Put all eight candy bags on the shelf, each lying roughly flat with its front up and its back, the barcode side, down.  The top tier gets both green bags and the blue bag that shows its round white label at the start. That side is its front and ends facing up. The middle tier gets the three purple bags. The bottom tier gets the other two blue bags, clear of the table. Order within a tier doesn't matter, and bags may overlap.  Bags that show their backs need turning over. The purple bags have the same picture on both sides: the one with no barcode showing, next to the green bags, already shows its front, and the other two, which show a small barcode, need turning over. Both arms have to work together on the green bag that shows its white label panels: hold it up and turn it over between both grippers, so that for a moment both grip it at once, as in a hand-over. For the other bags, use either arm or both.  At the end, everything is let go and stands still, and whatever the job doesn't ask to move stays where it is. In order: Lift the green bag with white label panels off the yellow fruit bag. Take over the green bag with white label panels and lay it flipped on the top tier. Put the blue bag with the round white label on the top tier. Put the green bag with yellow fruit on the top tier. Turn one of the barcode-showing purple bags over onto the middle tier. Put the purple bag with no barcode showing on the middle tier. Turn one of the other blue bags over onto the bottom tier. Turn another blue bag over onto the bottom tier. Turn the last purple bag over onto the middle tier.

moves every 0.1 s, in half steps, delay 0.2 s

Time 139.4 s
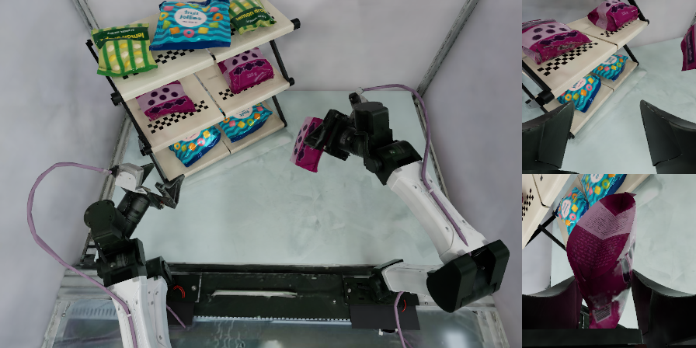C559 R529671372451551571577564507055 L436665348538495592592500461082

R489510485492502511490
R490508487491500509490
R491510485492500506490
R492512484492500506490
R492512484492498506490
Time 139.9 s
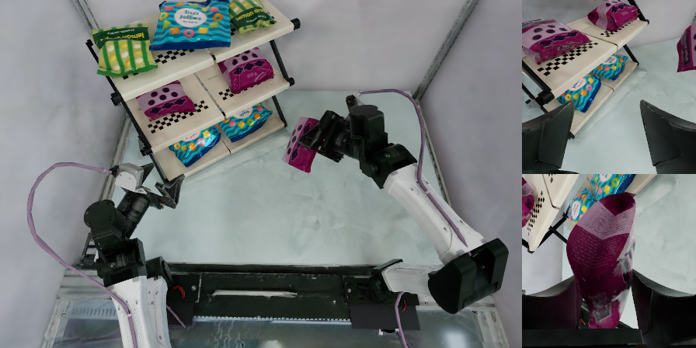C559 R526671372449549571573569505055 L436665348538495592592500461082

R494510487493498503490
R495504494
R496502495
R498502496
hold
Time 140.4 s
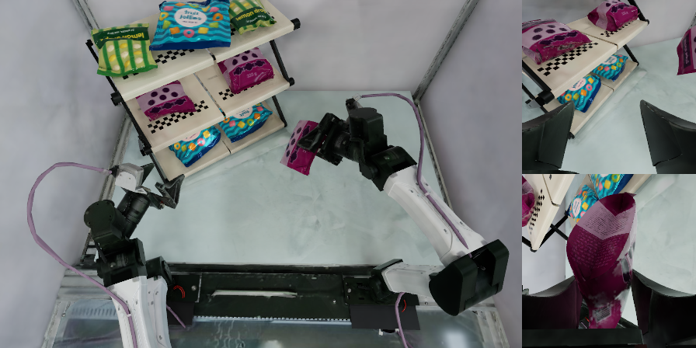C559 R525672371448549570571571503055 L436665348538495592592500461082

hold
hold
hold
R483478510507504514490
R464452521515508533490
R431418528525508559490
